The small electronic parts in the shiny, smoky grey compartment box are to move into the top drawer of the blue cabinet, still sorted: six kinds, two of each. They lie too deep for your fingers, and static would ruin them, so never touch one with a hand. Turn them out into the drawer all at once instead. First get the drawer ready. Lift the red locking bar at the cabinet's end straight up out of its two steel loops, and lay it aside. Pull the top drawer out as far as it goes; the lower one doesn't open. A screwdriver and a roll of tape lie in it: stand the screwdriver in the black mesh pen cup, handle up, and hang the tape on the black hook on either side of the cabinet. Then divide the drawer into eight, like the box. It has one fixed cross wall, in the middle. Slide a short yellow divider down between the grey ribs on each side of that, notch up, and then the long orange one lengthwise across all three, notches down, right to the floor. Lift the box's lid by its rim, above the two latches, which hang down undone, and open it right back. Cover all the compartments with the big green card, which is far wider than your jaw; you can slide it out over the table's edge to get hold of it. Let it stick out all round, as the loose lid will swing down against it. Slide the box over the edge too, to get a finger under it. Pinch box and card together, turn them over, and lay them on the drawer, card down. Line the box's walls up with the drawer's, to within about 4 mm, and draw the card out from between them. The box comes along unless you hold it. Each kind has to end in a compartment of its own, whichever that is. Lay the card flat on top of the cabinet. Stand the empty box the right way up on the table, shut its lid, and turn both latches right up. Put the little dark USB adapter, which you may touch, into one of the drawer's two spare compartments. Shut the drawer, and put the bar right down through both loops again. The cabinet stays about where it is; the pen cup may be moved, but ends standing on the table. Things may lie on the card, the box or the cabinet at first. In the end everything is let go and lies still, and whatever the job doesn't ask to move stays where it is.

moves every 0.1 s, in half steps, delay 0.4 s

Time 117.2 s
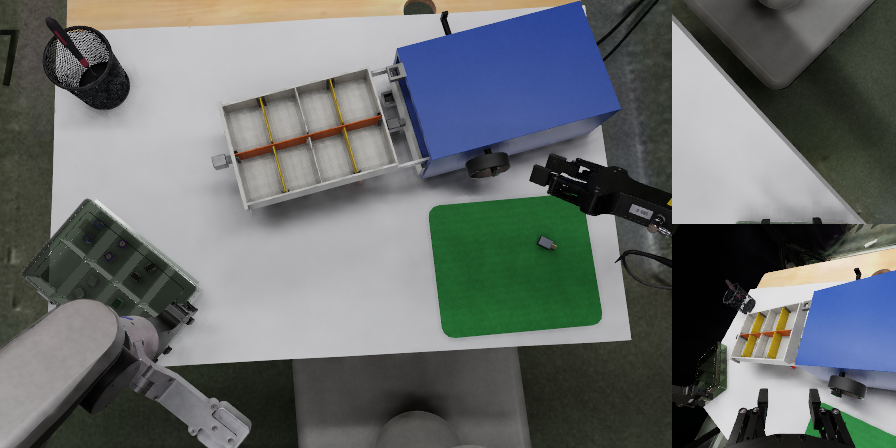C580 R559655294423542548562564545039e668596218 L450697249504600507441508420039e413583193

L520502489500470498490
L520502489500470498490
L518500491500468500490
L520500491498468500490
L520500491498474500490
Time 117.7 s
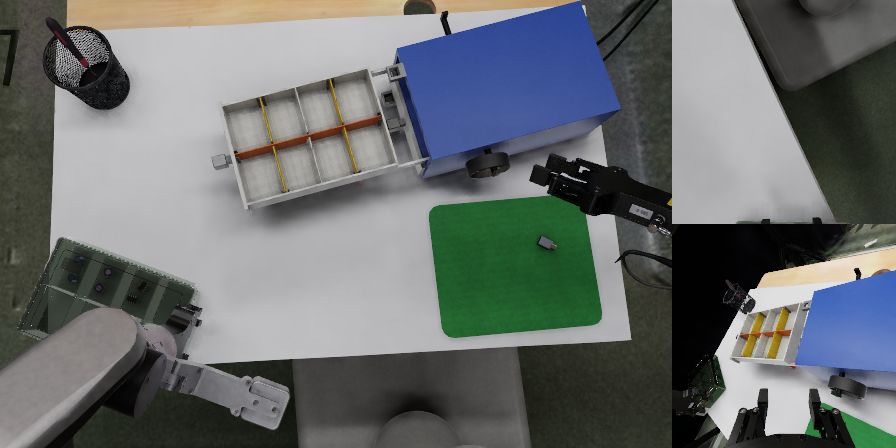C580 R559655294423542548562564545039e668596218 L454697247502600508471508405039e412583195

L518500491500476500490
L513502492500480500490
L511502492498484500490
L507500495500492500490
L504500499
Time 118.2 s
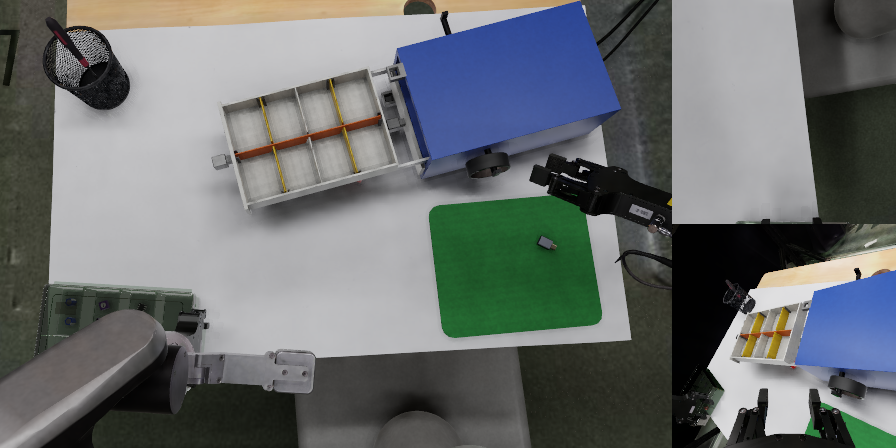C580 R559655294423542548562564545039e668596218 L458697245500600508497508400039e412584198

hold
hold
hold
L500500498498500500515
L500500498498500500515
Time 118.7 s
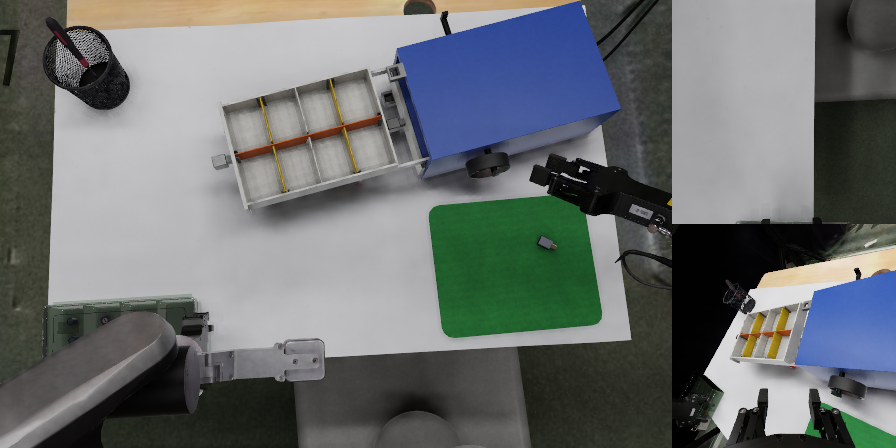C580 R559655294423542548562564545039e668596218 L460697244499600508506508400039e412584199

L500500500500500500511
hold
hold
hold
hold
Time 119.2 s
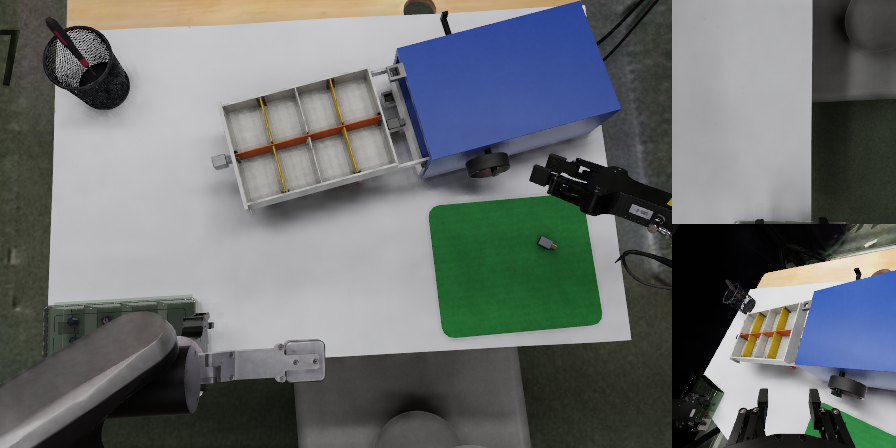C580 R559655294423542548562564545039e668596218 L460698244499600507506507400053e412584200

L520500501
L540500502500498498500
L550496490509488481491
L546494477520476467491
L541494458523460455494
L545494448525452447500
L539494444523448447500
